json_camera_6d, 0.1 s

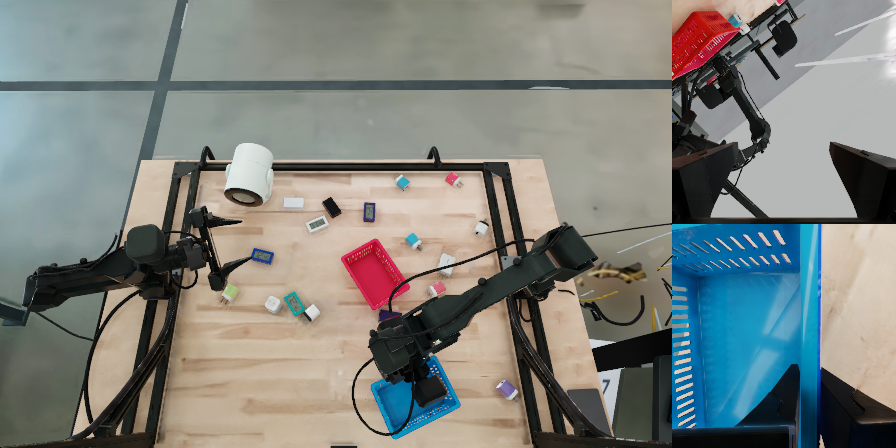R 145 327 872, -12 72 68, -39 -66 64, 5. L -209 37 894, 97 -23 7, -22 -96 -19, 80. Camera 1027, 0 -43 -91
{"right": {"position": [0.145, 0.327, 0.872], "rotation": [-0.912, 0.190, -0.363, -0.392, -0.665, 0.636], "gripper": 0.005}, "left": {"position": [-0.209, 0.037, 0.894], "rotation": [-0.110, -0.166, 0.980, -0.217, -0.958, -0.187], "gripper": 0.080}}

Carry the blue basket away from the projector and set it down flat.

{"right": {"position": [0.146, 0.332, 0.884], "rotation": [-0.914, 0.192, -0.358, -0.389, -0.666, 0.636], "gripper": 0.000}, "left": {"position": [-0.209, 0.037, 0.894], "rotation": [-0.110, -0.166, 0.980, -0.216, -0.958, -0.186], "gripper": 0.080}}
